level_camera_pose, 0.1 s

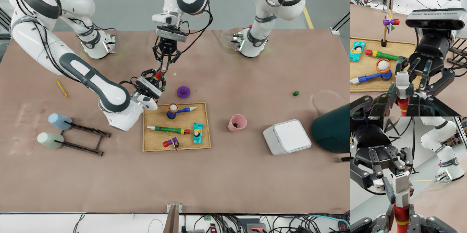R -77 685 488, 49 9 87, 76 45 -48, 24. L -66 650 482, -21 73 -65, -97 -25 4, 21. Camera 933, -2 94 34, 100 2 0
R481671372549509587576545452024 L484662371479573435403475504021

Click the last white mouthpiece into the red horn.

R481671372549509587576545452000 L483665371478571433404474503000
